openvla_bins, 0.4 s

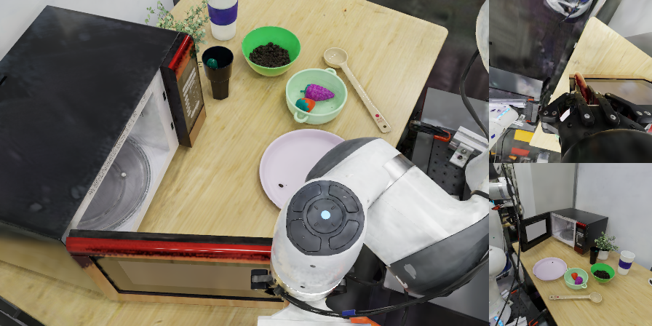R 76 200 735, 1 45 89, -100 -4 3, 23. Camera 972, 0 -54 -84

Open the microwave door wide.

128 128 128 128 128 128 1
